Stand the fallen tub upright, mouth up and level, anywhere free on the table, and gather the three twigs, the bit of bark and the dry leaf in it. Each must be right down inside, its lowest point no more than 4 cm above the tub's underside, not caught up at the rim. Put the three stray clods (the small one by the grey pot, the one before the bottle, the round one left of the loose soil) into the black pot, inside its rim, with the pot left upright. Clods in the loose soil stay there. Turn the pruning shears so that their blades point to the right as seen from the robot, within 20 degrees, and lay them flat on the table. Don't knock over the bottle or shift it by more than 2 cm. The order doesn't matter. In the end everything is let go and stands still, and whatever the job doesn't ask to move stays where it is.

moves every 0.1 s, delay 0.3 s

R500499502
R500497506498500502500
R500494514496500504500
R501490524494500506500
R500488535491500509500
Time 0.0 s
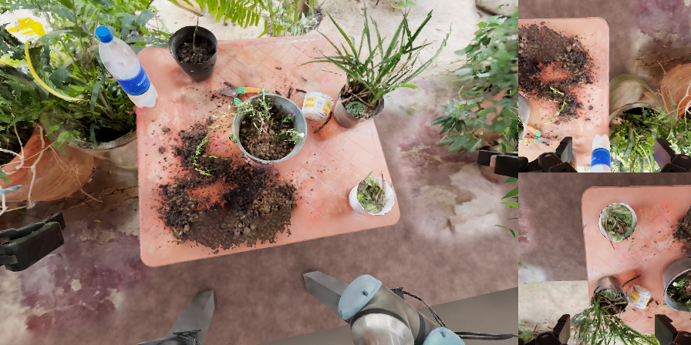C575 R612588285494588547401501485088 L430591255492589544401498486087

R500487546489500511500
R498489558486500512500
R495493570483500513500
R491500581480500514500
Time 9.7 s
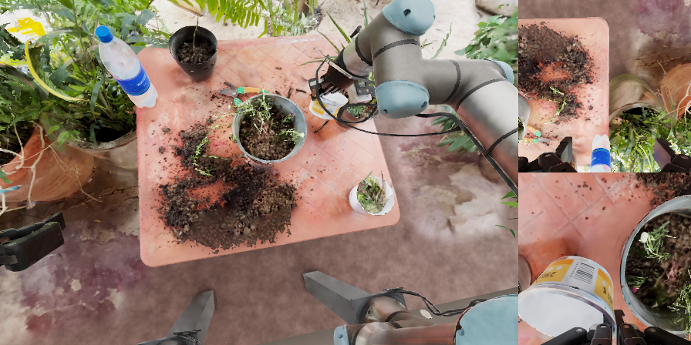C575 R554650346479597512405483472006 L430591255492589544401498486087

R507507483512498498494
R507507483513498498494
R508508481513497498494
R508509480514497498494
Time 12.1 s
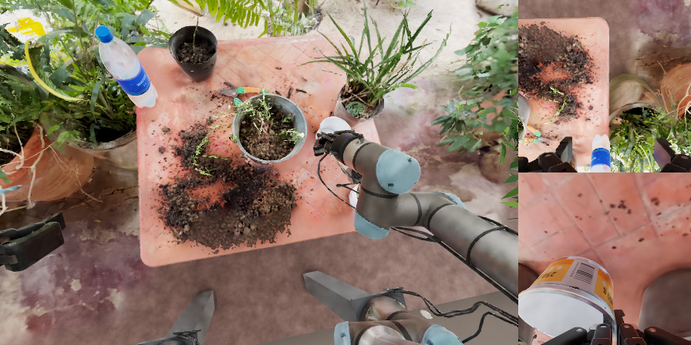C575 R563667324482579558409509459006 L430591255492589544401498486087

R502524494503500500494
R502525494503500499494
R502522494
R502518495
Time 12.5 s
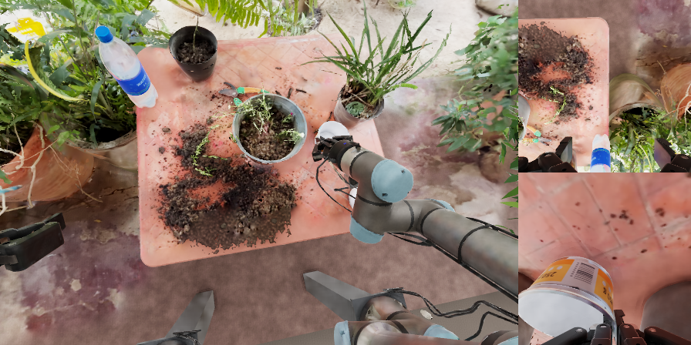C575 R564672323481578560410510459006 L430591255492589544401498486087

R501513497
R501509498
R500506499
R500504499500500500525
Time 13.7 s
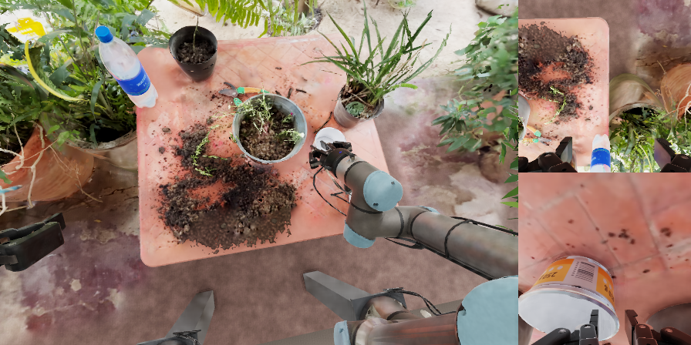C575 R564679321482576562410512459031 L430591255492589544401498486087

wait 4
R500481502
R501462504499501501500
R502449515494506501500
R504443525490511502500
R505443534486515502500
R506443540484518502500
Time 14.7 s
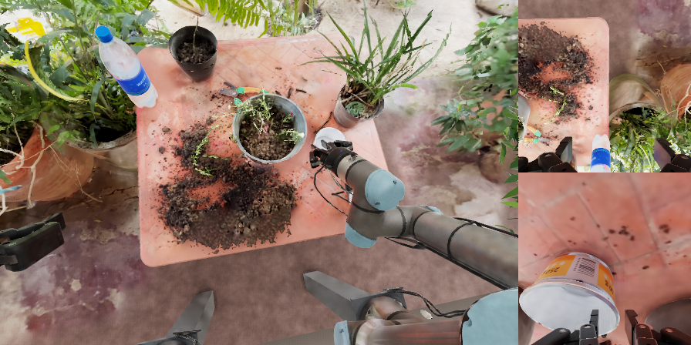C575 R564676322482577562410512459031 L430591255492589544401498486087

R505456531487514501500
R503469521491510501500
R502481512495506500500
R501490506498503500500
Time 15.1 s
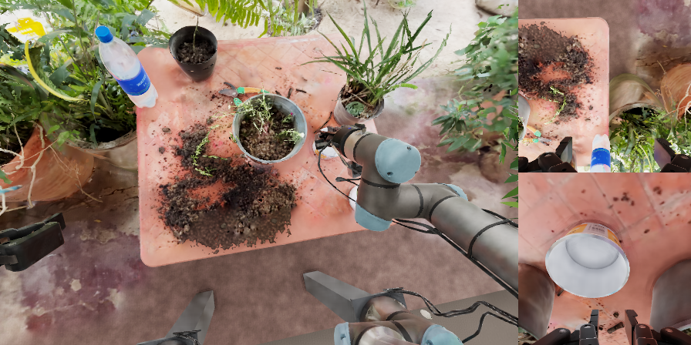C575 R565663329487582555405506468031 L430591255492589544401498486087

R500495503
R500497502
R500498501
hold
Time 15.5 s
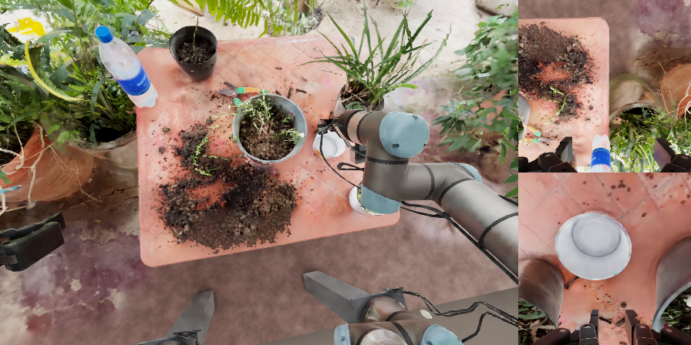C575 R566658333490586551404504474031 L430591255492589544401498486087

hold
hold
R499501502499500501500
R497503511497502502500
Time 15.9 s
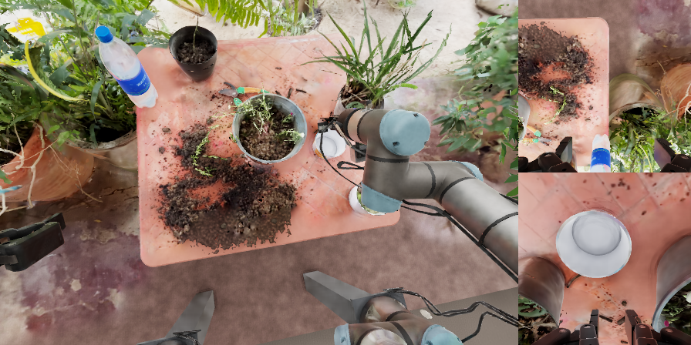C575 R566657333491586551403504475031 L430591255492589544401498486087

R494507523494505503500
R491513538489509504500
R486518551485513505500
R482523561482517506500
R478528568479520506500
R475533570477522505500
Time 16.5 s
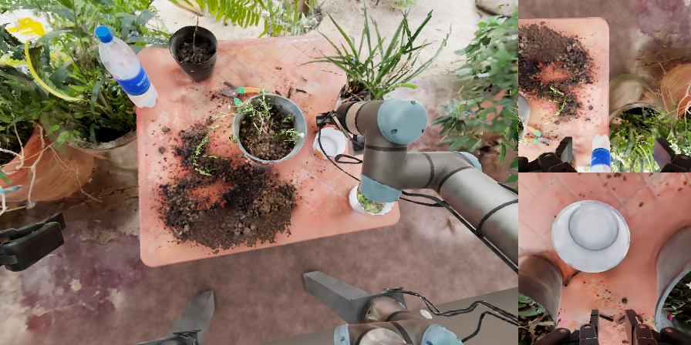C575 R565658338490587548402501478031 L430591255492589544401498486087

R472537569475524504500
R470541565475525503500
R469543558476525501500
R470543549477524500500
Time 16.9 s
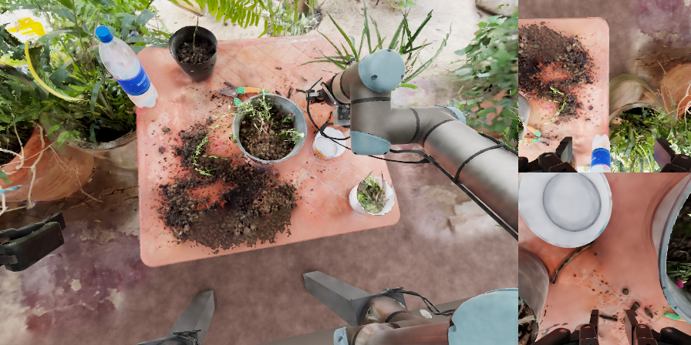C575 R560664354492594534400494494031 L430591255492589544401498486087

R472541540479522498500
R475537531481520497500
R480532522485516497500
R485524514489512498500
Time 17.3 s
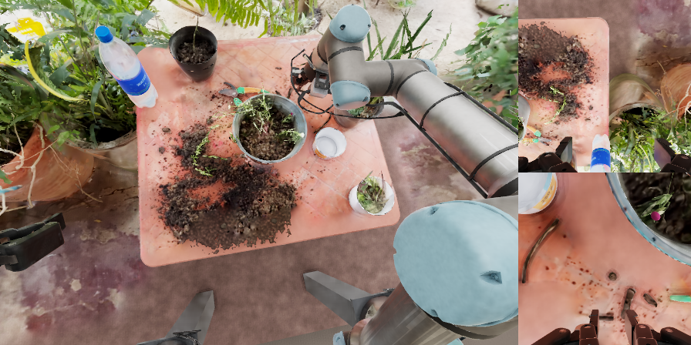C575 R552673369496599516401493516031 L430591255492589544401498486087

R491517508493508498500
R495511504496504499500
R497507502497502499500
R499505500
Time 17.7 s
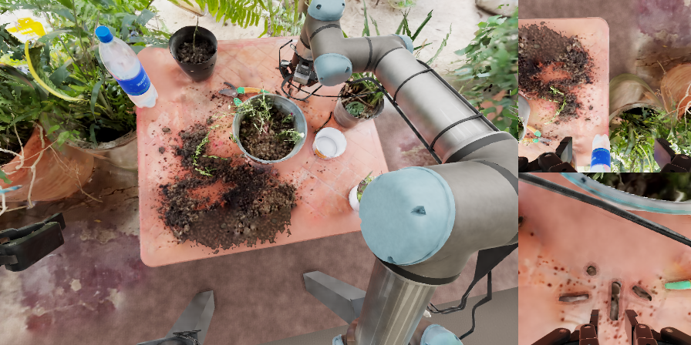C575 R547680376499600503405498530031 L430591255492589544401498486087

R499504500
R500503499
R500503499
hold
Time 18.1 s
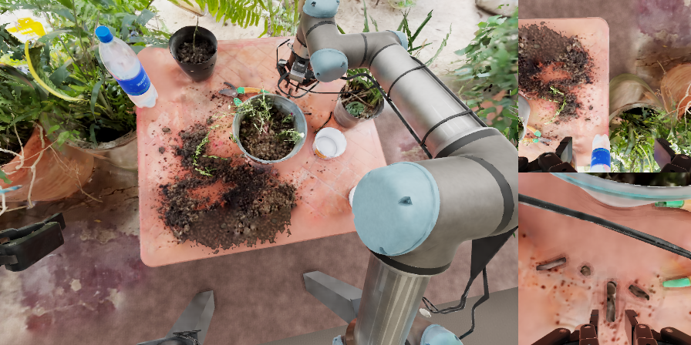C575 R546682376500600500406500533031 L430591255492589544401498486087

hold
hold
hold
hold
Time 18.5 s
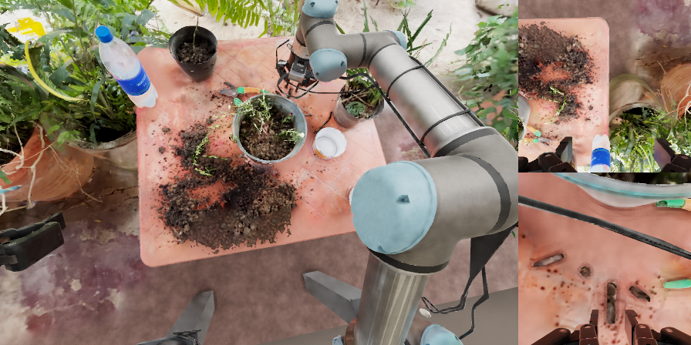C575 R546683376500600499406501533031 L430591255492589544401498486087

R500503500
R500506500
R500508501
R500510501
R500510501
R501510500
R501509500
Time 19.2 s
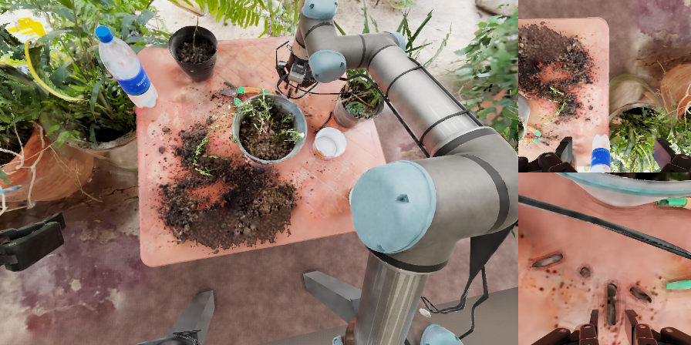C575 R546684376500600500406501533031 L430591255492589544401498486087

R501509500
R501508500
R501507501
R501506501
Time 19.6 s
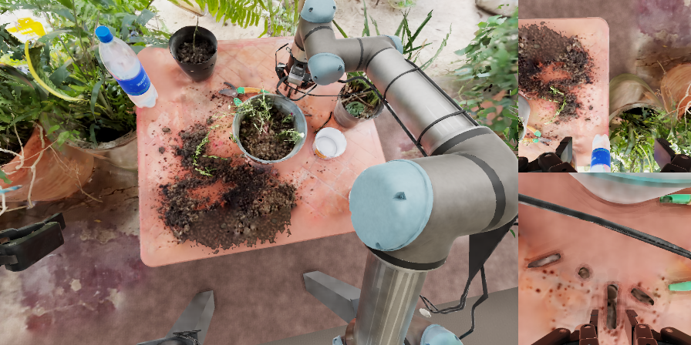C575 R546686376500600500406501533031 L430591255492589544401498486087

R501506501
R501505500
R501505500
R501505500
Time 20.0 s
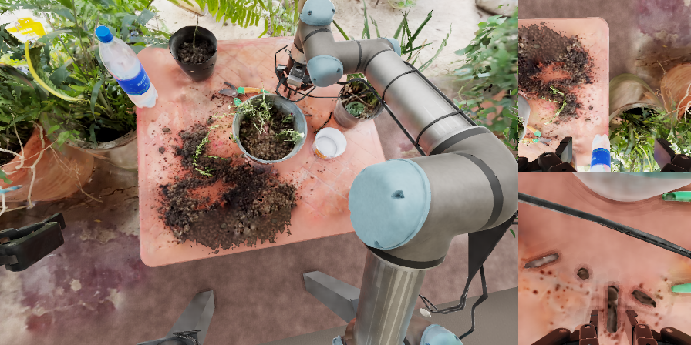C575 R546688376500600500406501533031 L430591255492589544401498486087

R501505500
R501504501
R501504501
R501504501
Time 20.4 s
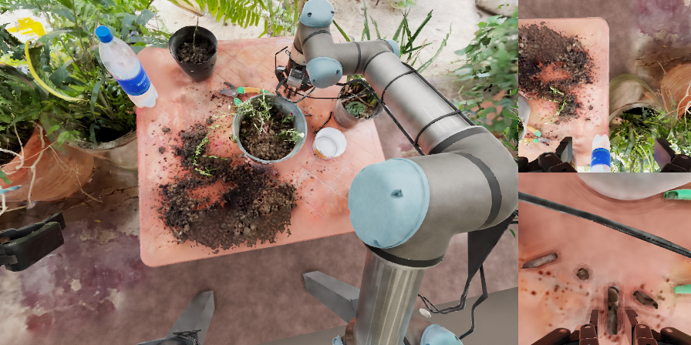C575 R546689376500600500406501533031 L430591255492589544401498486087

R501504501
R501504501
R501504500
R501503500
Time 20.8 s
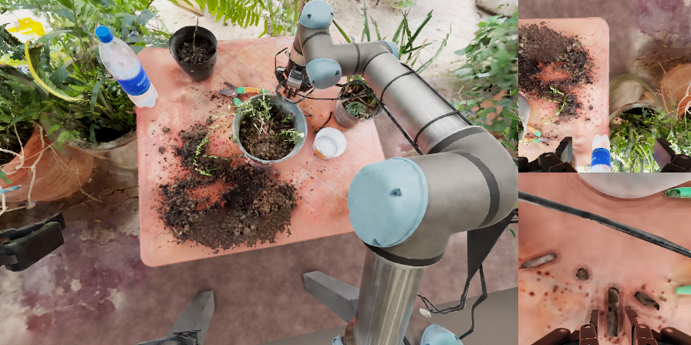C575 R546690376500600499406501533031 L430591255492589544401498486087

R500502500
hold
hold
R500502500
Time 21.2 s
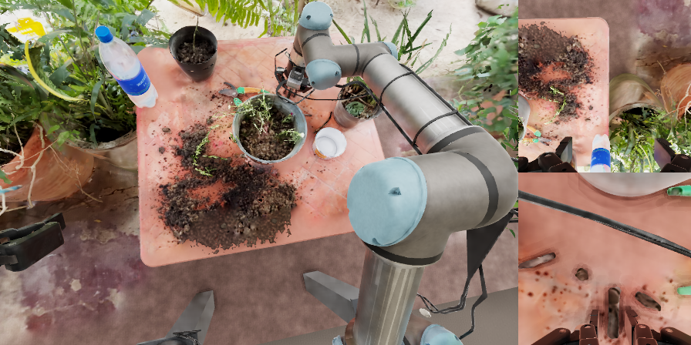C575 R546691376500600500406501533031 L430591255492589544401498486087

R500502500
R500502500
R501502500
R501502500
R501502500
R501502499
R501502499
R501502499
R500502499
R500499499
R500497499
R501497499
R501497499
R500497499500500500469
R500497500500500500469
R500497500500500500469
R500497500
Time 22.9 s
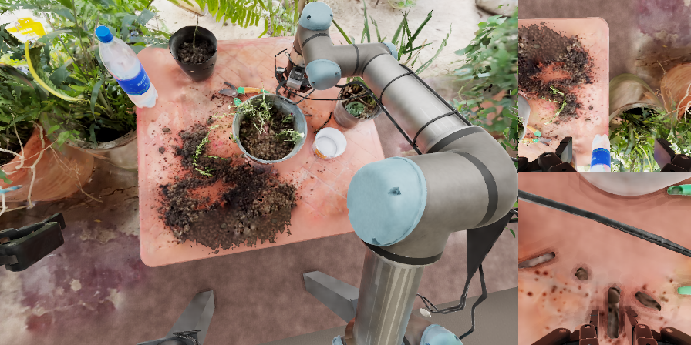C575 R546691376500600500406500533031 L430591255492589544401498486087

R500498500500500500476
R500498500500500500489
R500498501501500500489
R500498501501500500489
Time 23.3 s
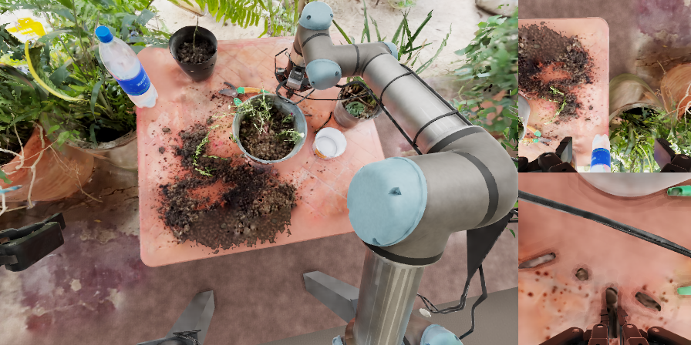C575 R546691376500600499406501533011 L430591255492589544401498486087

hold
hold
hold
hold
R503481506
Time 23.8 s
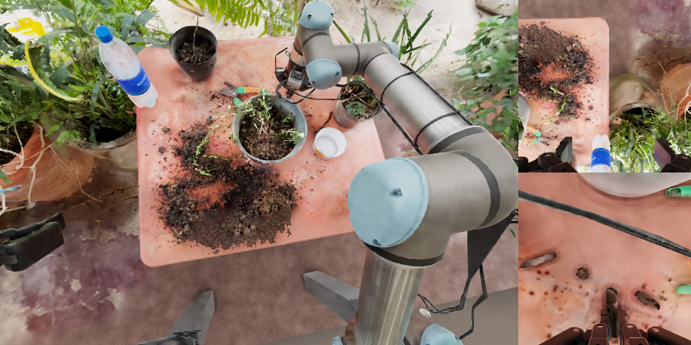C575 R546690376500600500406500533012 L430591255492589544401498486087

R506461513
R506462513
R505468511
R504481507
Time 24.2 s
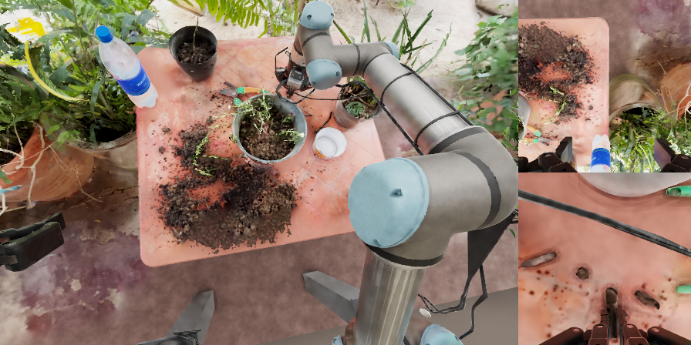C575 R546689377500600500406500533012 L430591255492589544401498486087

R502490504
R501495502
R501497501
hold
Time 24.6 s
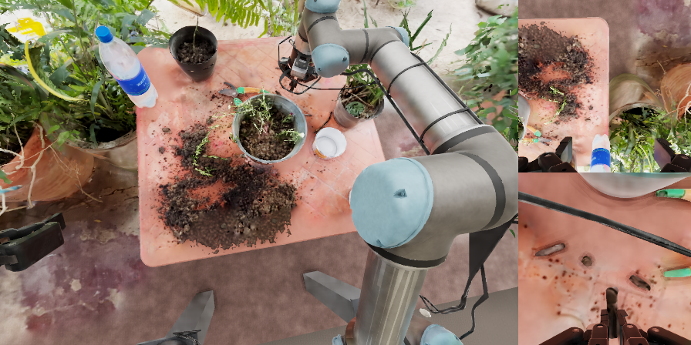C575 R548682379500600500406500533012 L430591255492589544401498486087

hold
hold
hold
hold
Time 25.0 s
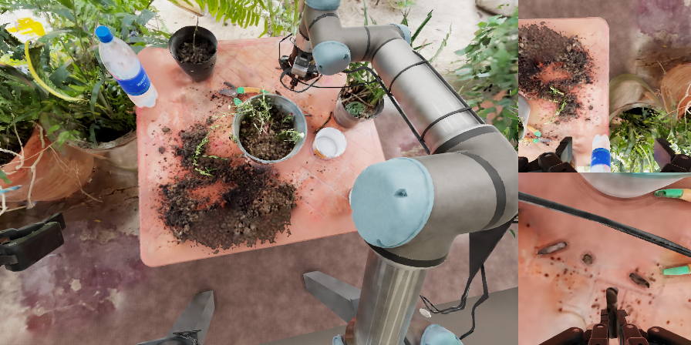C575 R548680380500600500406500533012 L430591255492589544401498486087

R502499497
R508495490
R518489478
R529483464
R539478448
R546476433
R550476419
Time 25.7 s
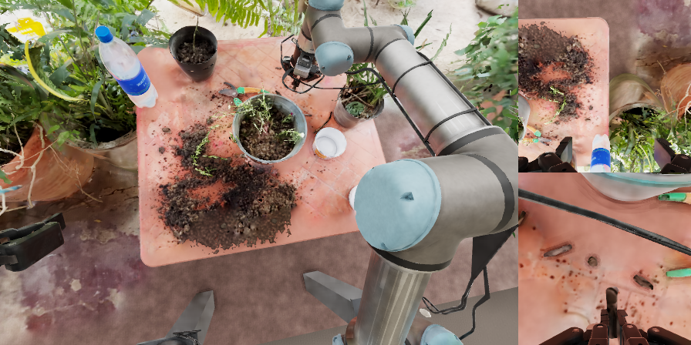C575 R550679378500600500406500533012 L430591255492589544401498486087

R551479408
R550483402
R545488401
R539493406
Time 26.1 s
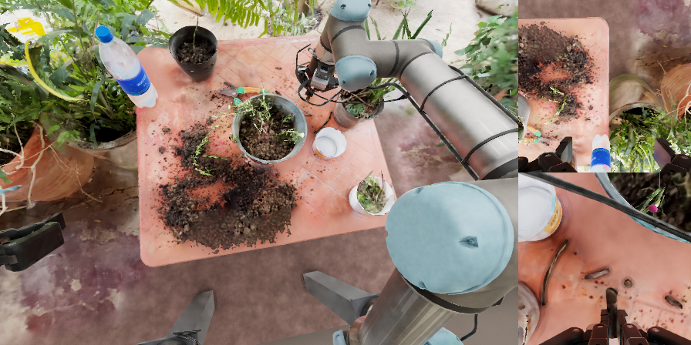C575 R560673363500600500406500533011 L430591255492589544401498486087

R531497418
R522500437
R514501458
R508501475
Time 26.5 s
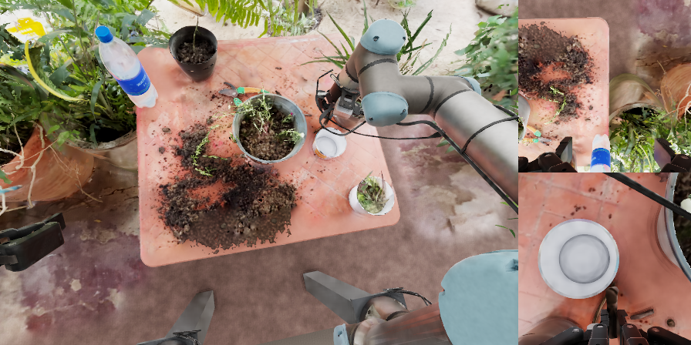C575 R572669340500600500406500533011 L430591255492589544401498486087

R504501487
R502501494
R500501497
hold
